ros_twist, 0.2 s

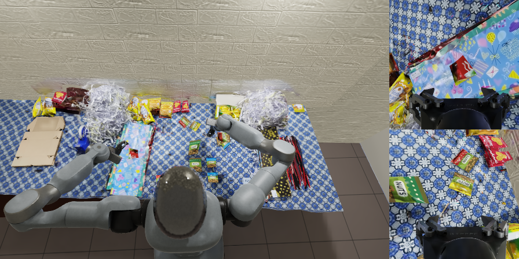R 599 -165 98, 39 24 -89, 91 -27 33, 90. L 425 391 146, 43 -13 -89, -75 51 -43, 101. Camera -90 -27 1339, 48 -3 -88, -4 -100 1

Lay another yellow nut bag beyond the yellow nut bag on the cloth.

right_twist: {linear: {x: 0.075, y: 0.098, z: -0.030}, angular: {x: 0.18, y: 0.27, z: -0.33}}
right_gripper: {position: 0.089}
left_twist: {linear: {x: -0.003, y: 0.007, z: 0.029}, angular: {x: -0.10, y: -0.18, z: -0.41}}
left_gripper: {position: 0.102}
